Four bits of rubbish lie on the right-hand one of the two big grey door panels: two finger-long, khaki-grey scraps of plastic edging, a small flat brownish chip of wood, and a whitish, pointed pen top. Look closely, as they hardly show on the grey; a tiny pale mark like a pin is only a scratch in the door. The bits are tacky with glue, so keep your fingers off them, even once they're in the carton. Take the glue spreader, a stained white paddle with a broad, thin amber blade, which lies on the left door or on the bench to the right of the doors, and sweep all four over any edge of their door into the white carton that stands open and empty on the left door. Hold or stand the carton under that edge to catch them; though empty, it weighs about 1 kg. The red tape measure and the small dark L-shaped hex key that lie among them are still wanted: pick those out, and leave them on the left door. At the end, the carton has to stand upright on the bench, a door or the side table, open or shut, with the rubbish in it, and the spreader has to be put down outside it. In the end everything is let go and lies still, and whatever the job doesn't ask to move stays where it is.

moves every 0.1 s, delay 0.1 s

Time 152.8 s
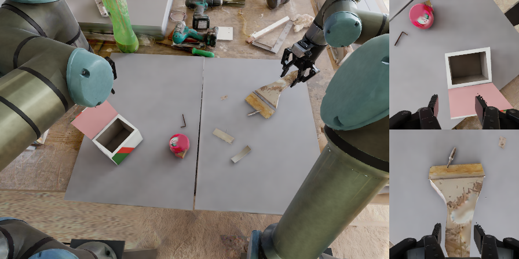C562 R584668386481597488444499583049 L435634347499600503431501428049

R472498475501504500490 L510526506498489499494
R470498480500500500490 L505512503499495500495
R468498483500496499490 L502505501
R466499491500489499490
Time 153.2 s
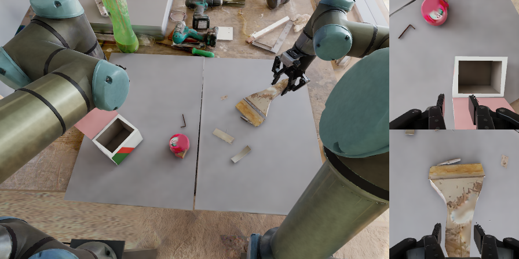C562 R574668377481597489445499584049 L438642349500600500441500420037

R467498495501485500490
R469498500501482500490
R471499501501482500490
R475500502500483500490
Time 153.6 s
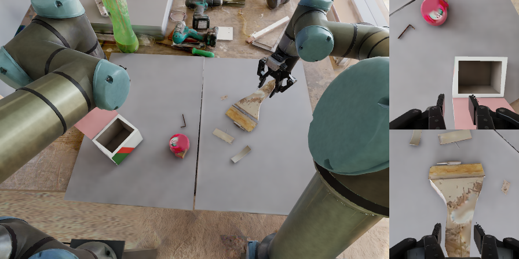C562 R562667376483598486431499572049 L438643349499600500440499420037

R479500501500485500490
R485499501500490500490
R489499501500493500490
R494499501500497500490
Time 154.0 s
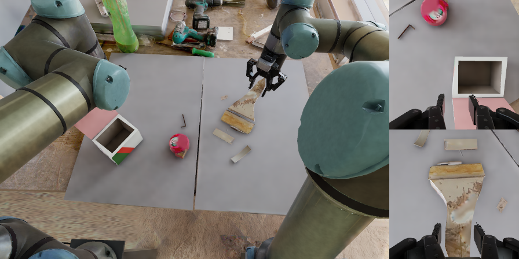C562 R555668376486598483420499560049 L438643349499600500440499420037

R497500501
hold
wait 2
R500492501
R501484503
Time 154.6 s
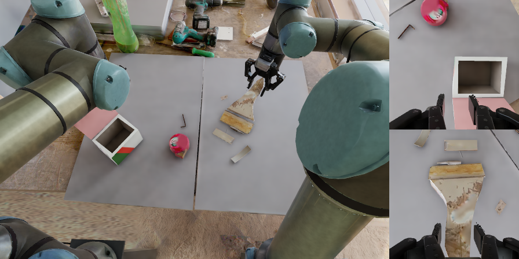C562 R554667376486598483419499558049 L438642349499600500440499420037

R492478498501490500490
R483479492501480500490
R471486484501469500490
R468492481500466500490
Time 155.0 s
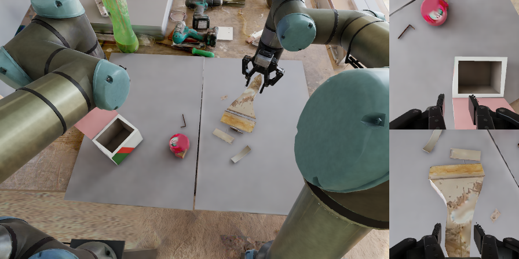C562 R551661374489598481410499544049 L438642349499600500440499420037

R464497479500463500490
R464497478500463500490
R466498479501465500490
R469499480501468500490
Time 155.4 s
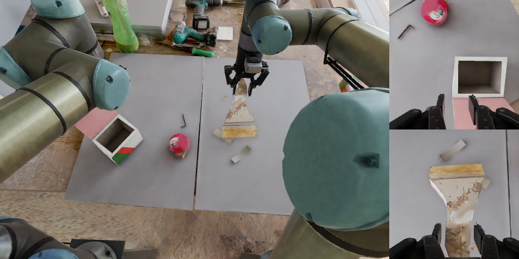C562 R538660367499598479400499500049 L438642349499600500440499420037

R481507488500480500490
R491514495500491500490
R499512500
R499506499
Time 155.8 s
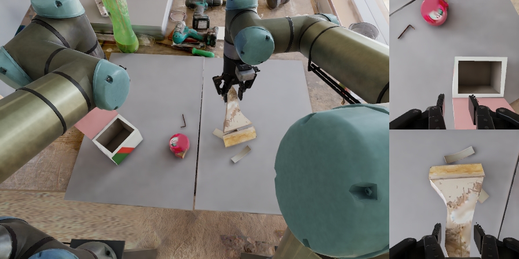C562 R531663363504598479403499477049 L438642349499600500440499420037

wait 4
R500503500
R500506500
R500509500
R500509500
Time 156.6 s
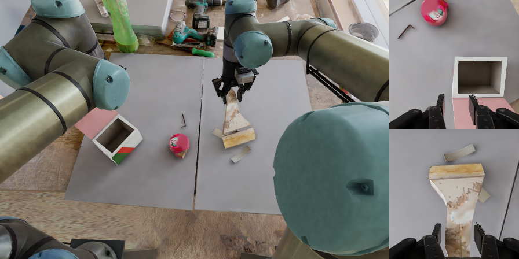C562 R531665363504598479403499477049 L438642349499600500440499420037

R500507500502500500490
R500504500505500501490
R503501499504502501490
R506499498502505501490
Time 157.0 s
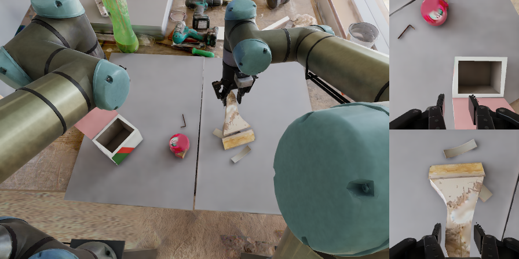C562 R531667363503598483403499477049 L438642349499600500440499420037

R512499495500509500490
R515499492500512500490
R521499490500516500490
R524499488500519500490
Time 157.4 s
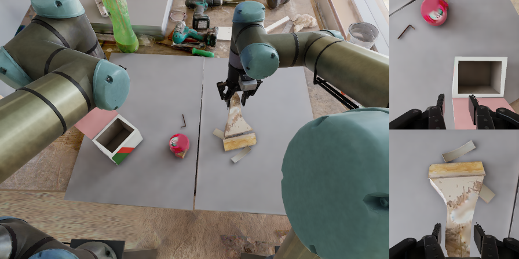C562 R535667361501599483401499488049 L438642349499600500440499420037

R527499485500522500490
R527499483501524500490
R527499480501526500490
R526499478501526500490
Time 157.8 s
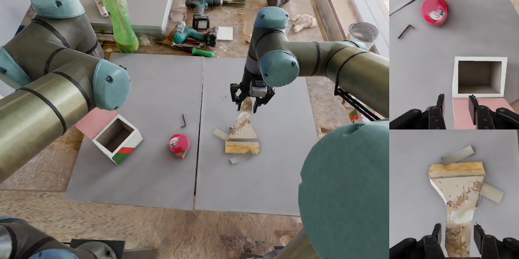C562 R545667355497599484401499516049 L438642349499600500440499420037

R524499476500526501490
R522499475500525501490
R516499474500522500490
R511499474500519500490
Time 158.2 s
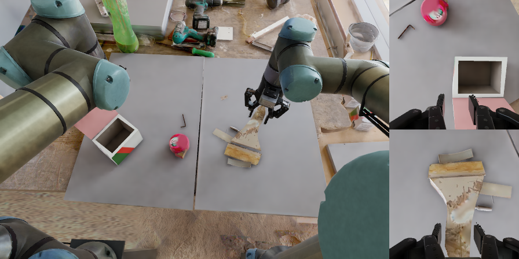C562 R553667346491599486411499547049 L438642349499600500440499420037

R502499474501514500490
R496499474501511500490
R492499481501506500490
R492500487
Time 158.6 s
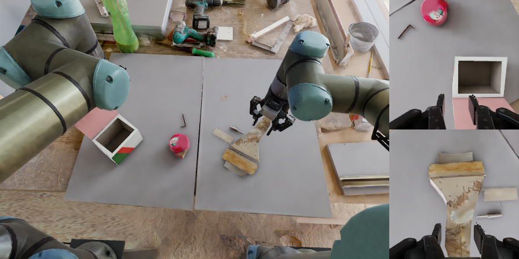C562 R554667336489599488421499561049 L438642349499600500440499420037

R496500495
R498500497
hold
hold
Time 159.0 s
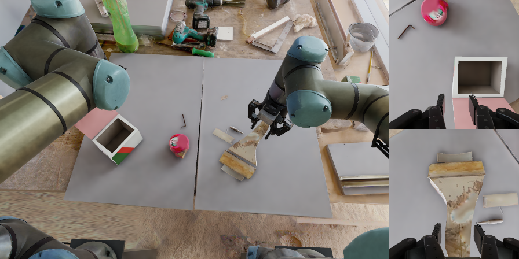C562 R552667334489599488422498562049 L438642349499600500440499420037

R501490502 L500508500
R502481504 L499515500
R498478525500495500490 L498532500
R493482544500491500490 L497543500
R486491563500487500490 L498555500
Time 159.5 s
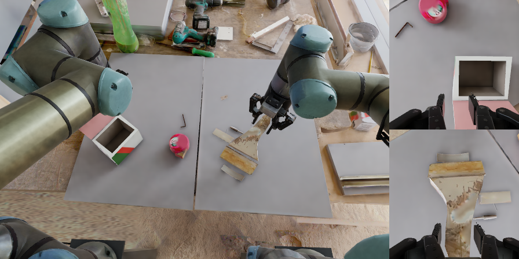C562 R552661339489599488420498560049 L438650349500600500440500420037

R484496568499486500490 L499558500
R482500572499484500490 L500551499
R483500573499484500490 L500541499
R482500573500484500490 L500527499
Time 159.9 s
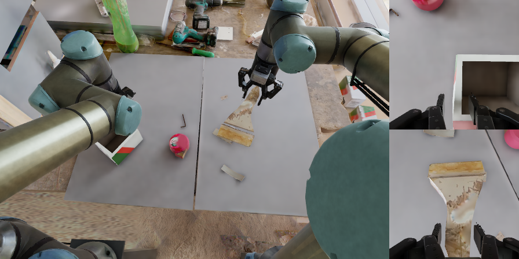C562 R546659364491599486410498544049 L438669349500600500440500420037

R483500573500485500490 L500520500
R482500572500485500490 L500509499
R483500572500485499490 L500505499
R482501572500484499490 L500501499500501500464
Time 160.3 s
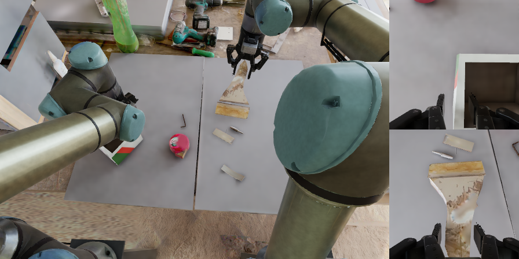C562 R541659391494599484403498526049 L438675349499600500440500420037

R482501573499484500490 L500500500500501500464
R484502567499486500490 L500500500500500500465
R485501562500487500490 L500500500500500500480
R491510537500492500490 L500500500500500500493
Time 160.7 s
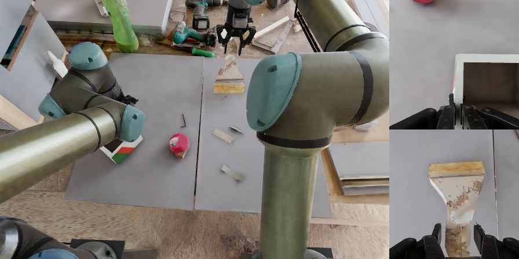C562 R535659417498599483400499507049 L437675349499600500440499420006

R495517519500495500490 L500500500500500500495
R499514503 L500500500500500500495
R499506502 L500500500500500500495
hold
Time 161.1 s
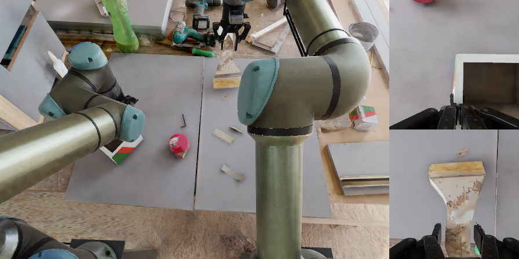C562 R533663425499599483400499501049 L437675349499600500440499420005

hold
hold
R500505500 L500493500
R500509500 L500486500
R500511500 L500472500
